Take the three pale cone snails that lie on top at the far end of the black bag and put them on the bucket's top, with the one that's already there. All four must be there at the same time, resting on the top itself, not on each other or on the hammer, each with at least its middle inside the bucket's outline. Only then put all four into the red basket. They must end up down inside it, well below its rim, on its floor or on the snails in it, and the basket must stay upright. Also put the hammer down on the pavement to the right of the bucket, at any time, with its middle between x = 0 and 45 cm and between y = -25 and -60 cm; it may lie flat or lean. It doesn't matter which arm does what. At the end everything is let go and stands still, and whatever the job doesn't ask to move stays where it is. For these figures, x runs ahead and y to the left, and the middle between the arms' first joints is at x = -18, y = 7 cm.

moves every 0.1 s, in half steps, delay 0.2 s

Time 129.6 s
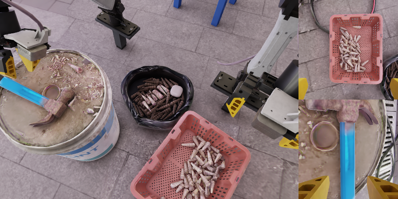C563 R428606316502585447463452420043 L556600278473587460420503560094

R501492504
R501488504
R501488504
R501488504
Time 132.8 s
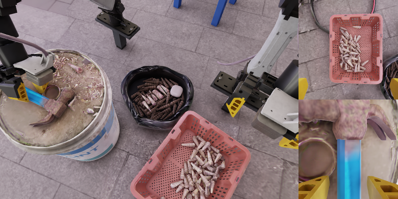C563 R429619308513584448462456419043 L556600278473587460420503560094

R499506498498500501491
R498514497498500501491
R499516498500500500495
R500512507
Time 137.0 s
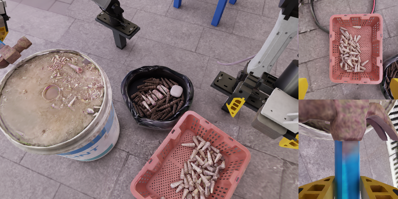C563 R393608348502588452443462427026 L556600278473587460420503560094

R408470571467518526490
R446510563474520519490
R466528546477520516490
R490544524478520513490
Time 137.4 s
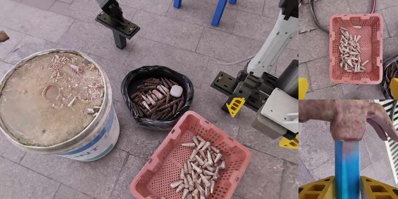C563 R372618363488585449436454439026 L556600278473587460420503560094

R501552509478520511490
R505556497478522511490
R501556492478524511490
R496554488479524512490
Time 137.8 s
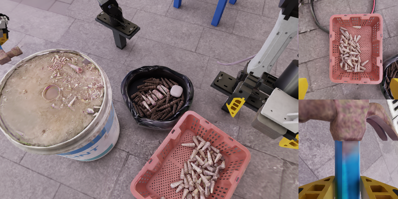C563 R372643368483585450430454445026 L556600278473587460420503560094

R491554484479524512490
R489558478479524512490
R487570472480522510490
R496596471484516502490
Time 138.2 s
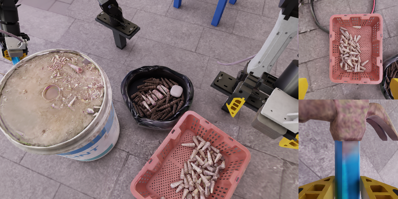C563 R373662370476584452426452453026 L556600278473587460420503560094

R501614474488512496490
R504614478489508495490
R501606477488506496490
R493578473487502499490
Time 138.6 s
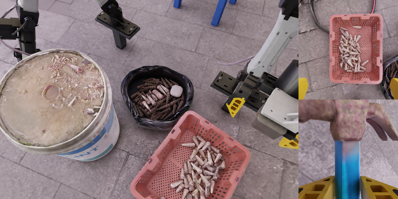C563 R376690371474585455420455460026 L556600278473587460420503560094

R489558471487500502490
R481528467485500506490
R476510463483500507490
R472496461481500508490
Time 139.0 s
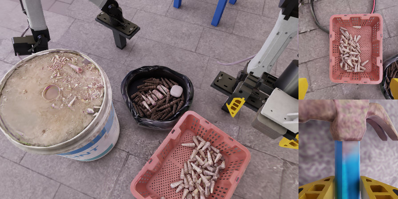C563 R380710374479588458417461460026 L556600278473587460420503560094

R477504465485500506490
R481500467488500504490
R483496473490500503490
R483496473490500503490
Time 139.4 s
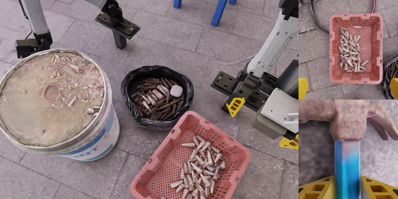C563 R379711372477586455418458461026 L556600278473587460420503560094

R483496473490500503490
R483496473490500503514
R483496473490500503513
R483494473490500503511
R500500500500500500500
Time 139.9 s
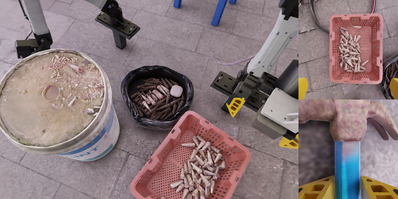C563 R378710372476586455419457461037 L556600278473587460420503560094

R500500500
hold
hold
hold
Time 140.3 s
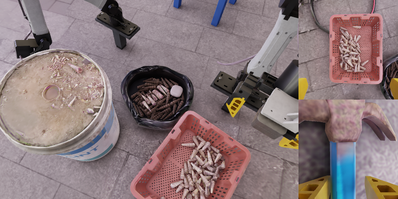C563 R378710372477586455418457461037 L556600278473587460420503560094

hold
R516484516502498496506 L477514512494522502495
R534468530504498492506 L453530524489544505495
R541432544505498489508 L435560556490568503488
R532396546501498494505 L425578585493584500491
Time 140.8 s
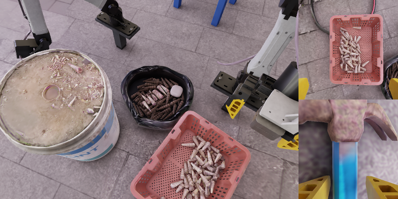C563 R382710374481588457417462460043 L554602278470586459424504564090

R503358532495500506500 L422590600496592498487
R474332511487500519500 L420592598496594498491
R462330498484498526500 L419594600494594499487
R463340497483498524500 L420594601494594499490
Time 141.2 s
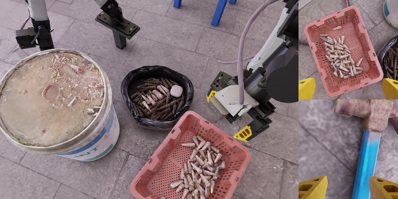C563 R391699382491592463413475458047 L543616290458586471452506588074

R458360493484498526500 L424594603494594499486
R445366485482498530500 L427594604496594501491
R444394481482498530500 L427600604497596500487
R454420484483498524500 L431606606498596497490
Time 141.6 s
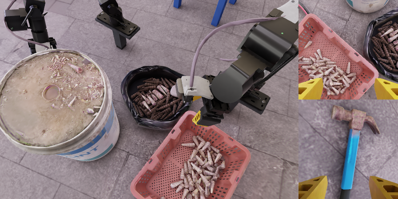C563 R389679384486591461414469459047 L528634307451587493504510599054

R464444487486498518500 L430606602499594498486
R466448487487500516500 L428604595497590500491
R468448486487500516500 L437612587499574498491
R468448486487500516500 L447622584500560497494
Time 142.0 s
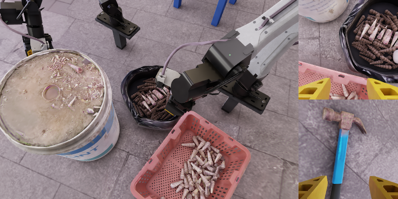C563 R388675383483590459416466459047 L517650320454588512545511589038

R471454486489498515500 L473618573505540494500
R477466489491498511500 L495610565509524491500
R489484495496498505500 L512588551509512489500
R497496500 L521574544511508485500
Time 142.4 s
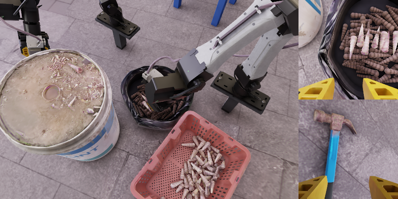C563 R384670382478586455418458461047 L507672333462589524570511571031

L516544530509504489500
L510522520508502494500
L503506515506502498500
L502504513506502501500
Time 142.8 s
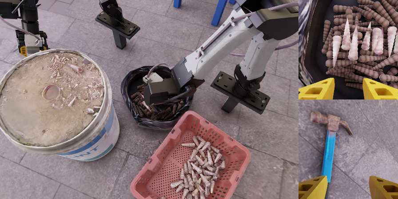C563 R384669381478586454418458460047 L510681336468591526572505569031

L502504513506502501500
L503504515506502498500
L503504515506502498500
L503504510
L502502506
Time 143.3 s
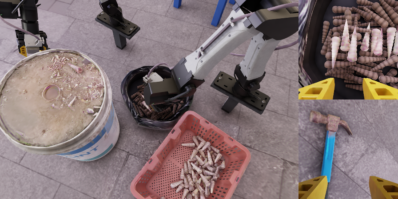C563 R384669381477586454419458460047 L510681337468591528573505569031

hold
hold
hold
hold
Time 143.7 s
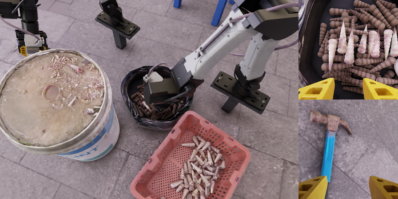C563 R384669381477586454419458460047 L510681338468590529573503569031

L485522503500498503500
L470544506499498506500
L479558512499498498500
L495558513501498492500
L500546510500498493500
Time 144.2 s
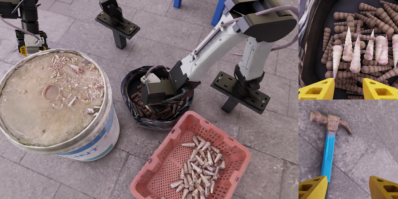C563 R384669381477586454419458460047 L506687340466589529573506568031

L498536504
L500526503498498497500
L504522499498498494500
L503514498
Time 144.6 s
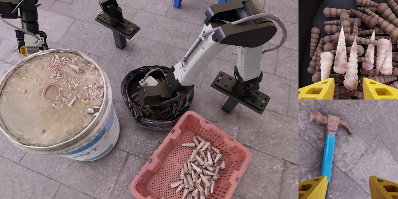C563 R384669381477586454419458460047 L506694342468590530573503568031

L499508496
L495502493
L495500493
L494500492
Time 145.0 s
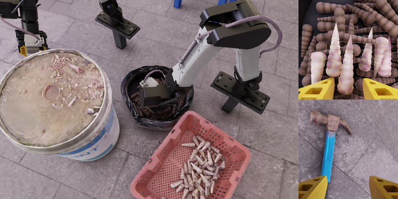C563 R384669381477586454419458460047 L507696343470590531573500569031

L495500493
L495500493
L495500493
L495500496
L495498496
L496498498
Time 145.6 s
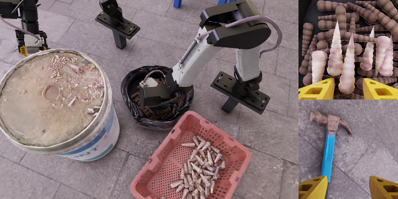C563 R384669381477586454419458460047 L507696342471591530572501569031

L494498499
L494496499
L494498499
L494498499
L494496499
L497498500
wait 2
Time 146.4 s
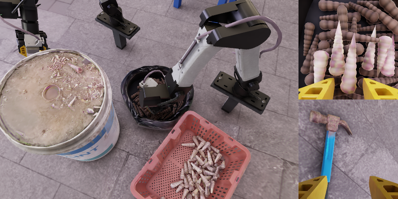C563 R384669381477586454419458460047 L506696342470591529572501569031

L500498500500500500495
L500500500500500500495
L500500500500500500490
L500498500501500502490
L500498500501500502490
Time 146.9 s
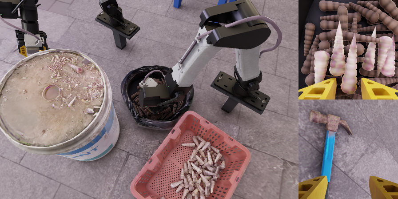C563 R383669382477586454419458460047 L506696342470591529572501569023

L500500500500500500491
L500500500500500500493
L500500500500500500493
L500500500500500500495
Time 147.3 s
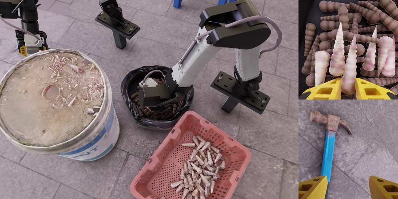C563 R383669382477586454419458460047 L506696342470591529572502569014

L500500500500500500495
L500500500500500500505
hold
hold
